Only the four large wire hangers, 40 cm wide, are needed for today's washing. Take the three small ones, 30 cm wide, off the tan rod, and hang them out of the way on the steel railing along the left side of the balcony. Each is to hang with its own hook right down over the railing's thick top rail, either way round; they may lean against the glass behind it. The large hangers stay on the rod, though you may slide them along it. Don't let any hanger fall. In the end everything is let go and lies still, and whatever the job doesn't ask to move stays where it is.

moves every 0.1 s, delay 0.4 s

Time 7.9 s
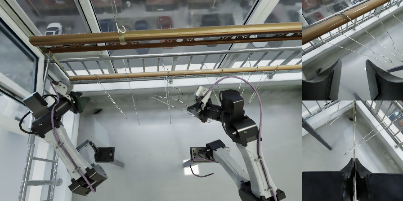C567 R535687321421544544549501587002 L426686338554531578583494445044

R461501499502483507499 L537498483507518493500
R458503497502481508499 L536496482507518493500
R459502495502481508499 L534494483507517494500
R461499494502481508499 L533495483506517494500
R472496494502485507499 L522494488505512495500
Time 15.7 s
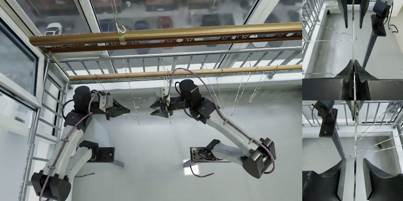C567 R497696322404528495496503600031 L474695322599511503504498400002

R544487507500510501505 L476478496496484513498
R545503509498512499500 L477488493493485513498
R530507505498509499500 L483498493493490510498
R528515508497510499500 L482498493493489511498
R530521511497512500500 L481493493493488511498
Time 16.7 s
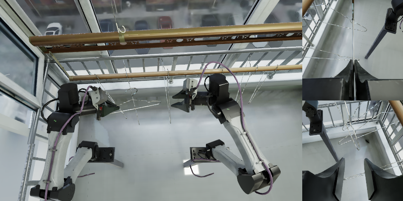C567 R522686330405525517518500598035 L463682322591530528531495405002

R535517519502517501500 L475492493491485513498
R533515518503516501500 L476492494491486512498
R534514519503516501500 L476492494491485512498
R535514520504517501500 L476493494490485512498
R534513519503516501500 L477493495491485512498
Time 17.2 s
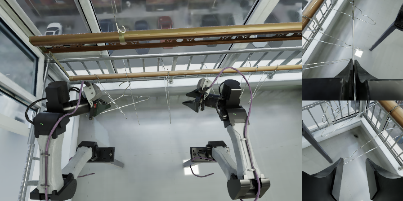C567 R537693336412525539541503591041 L456674321580543541548496412002

R536514520503517501500 L476495495491483511498
R537513521503518501500 L476496496492482511498
R536513519503517502500 L478497496493483510498
R537513520503518501500 L477498495495482509498
R540513521503519501500 L474500494497480508498
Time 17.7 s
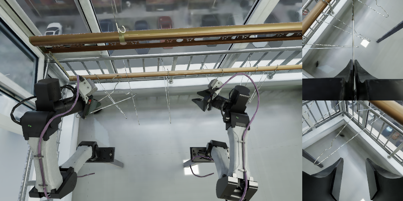C567 R551700343423524559561502579041 L447668321564556552563499422002

R539513521502519501500 L475500494499480507498
R543515523502521501500 L473501489501480507498
R545516523501523500500 L471502485502480508498
R545516522501522500500 L470503482502480507498
R547515522502523500500 L468511488499480508498
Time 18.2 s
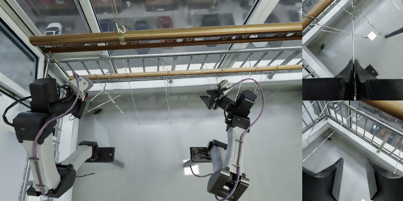C567 R563706348436522574576502565041 L439667321546565560578503437002

R549515523502524500500 L466519496496480508498
R547514521503524500500 L467523503493481508498
R536507516503518499500 L466525510492483506498
R525500510503513499500 L466524514493485504498
R517496507503509499500 L468523517493487503498
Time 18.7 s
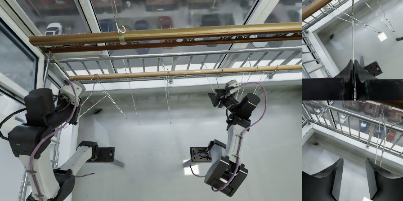C567 R577714355453522586588504547041 L430667316527567569589511455002

R514498505502507499500 L473525515495490500498
R512499504501507500500 L474527513499490498498
R512500503501506500500 L475525508501489498498
R510501502500505500500 L477524503504490499498
R506502501500503500500 L478523501507490500498
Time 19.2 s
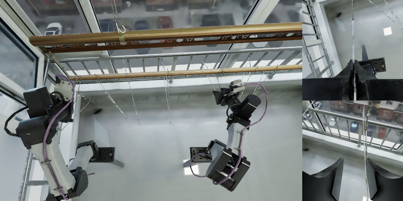C567 R584716359464521591593503536041 L416678318503577563598511482002

R502503501 L479523499508490500498
R500502500 L478524498508489501498
L477525499508490502498
L478524499507490502498
L477524498507490503498
